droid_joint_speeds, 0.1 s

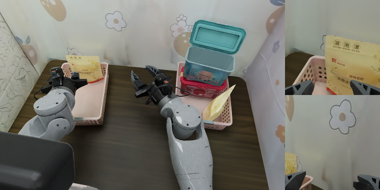R joints -92 -74 80 -106 21 10 27, 491 -29 179, 73 69 1, 69 -72 -8, 55. L joints 97 -70 -69 -132 -41 37 69, 438 238 169, 84 37 -40, 41 -91 0, 37. Camera 47 -128 703, 54 11 -83, 18 -98 -2

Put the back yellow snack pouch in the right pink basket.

[0.44, -0.02, -0.22, 0.47, 0.04, -0.05, 0.34, 0.24, 0.00, 0.00, 0.00, 0.00, 0.00, 0.00, 0.00, 0.52]
